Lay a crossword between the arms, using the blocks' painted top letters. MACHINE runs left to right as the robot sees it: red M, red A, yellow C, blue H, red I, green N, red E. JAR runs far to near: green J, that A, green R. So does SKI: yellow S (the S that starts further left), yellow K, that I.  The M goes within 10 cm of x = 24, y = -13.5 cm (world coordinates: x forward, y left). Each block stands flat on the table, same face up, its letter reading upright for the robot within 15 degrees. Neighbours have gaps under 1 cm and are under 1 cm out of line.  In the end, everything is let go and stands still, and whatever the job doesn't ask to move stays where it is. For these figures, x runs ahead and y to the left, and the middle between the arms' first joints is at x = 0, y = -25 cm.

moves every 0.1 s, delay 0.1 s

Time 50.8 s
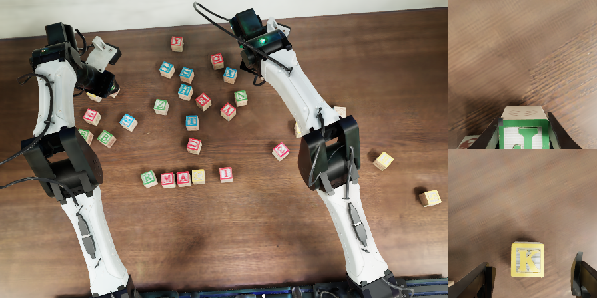C570 R520711383520587544591499460059 L414718374518594530590496458030

L526441476507494502490
L531460469504494501490
L531472467503493501490
L529476467503493501490
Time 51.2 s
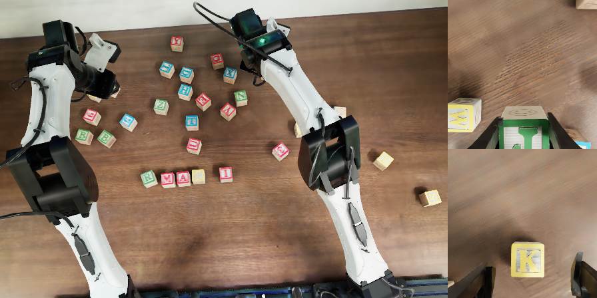C570 R520711383520587544591499460059 L420707366515593534593498464030

L527474468503492501490
L526472469505492501490
L526471470506492501490
L526473469505492501490
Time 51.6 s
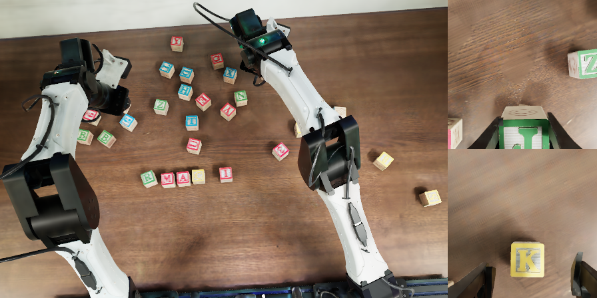C570 R520711383520587544591499460059 L428706354512593534596498472030

L525475469505492501490
L525477469505492501490
L524478469505492501490
L524478469505492501490
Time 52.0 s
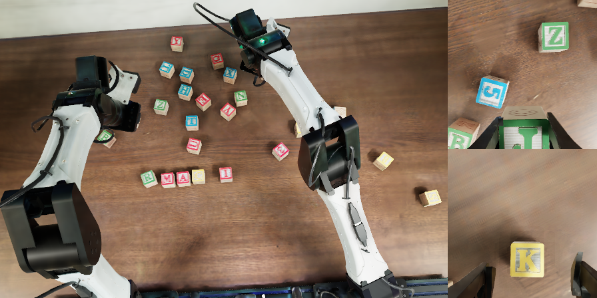C570 R520711383520587544591499460059 L435704343509594534598499479030

L524479469505491501490
L523480469505491501490
L523481470506491501490
L522482470506491501490
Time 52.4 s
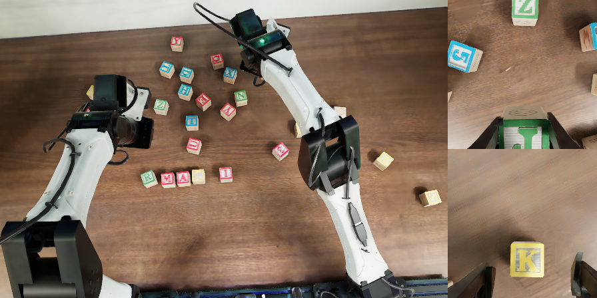C570 R520711383520587544591499460059 L443702332505594535599499486030

L522482469506491500490
L521484468505490500490
L520485467505490500490
L513487477504492500490
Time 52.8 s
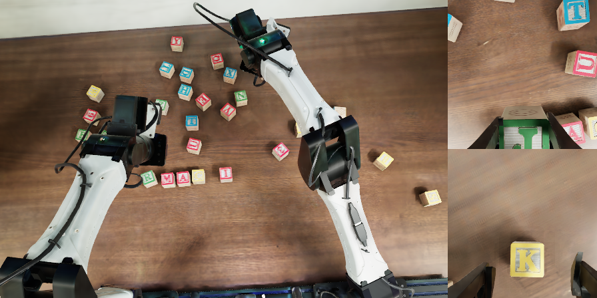C570 R520711383520587544591499460059 L451700322503593537600500494030

L510491479503493501490
L509494480502493501490
L512496476502495501490
L507493484503496501490
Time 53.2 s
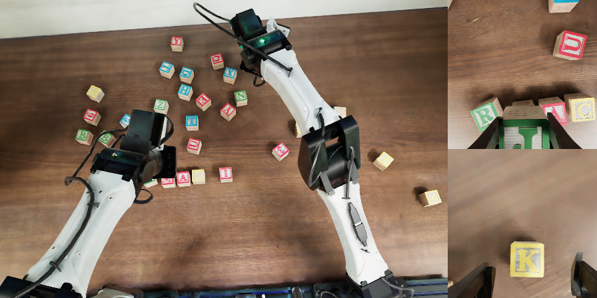C570 R520711383520587544591499460059 L455700315500593536600500500030

L506493487503496501490
L506495489504496501490
L507496488503497501490
L506495490504497501490
